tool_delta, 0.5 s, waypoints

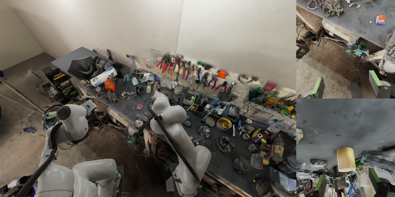R 268 1080 743, 71 71 2, -3 0 100, 86. L -406 753 465, -2 86 50, 100 1 3, 88. Camera 1152, -2 78 63, 100 2 0

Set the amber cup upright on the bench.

R501501558500500500484
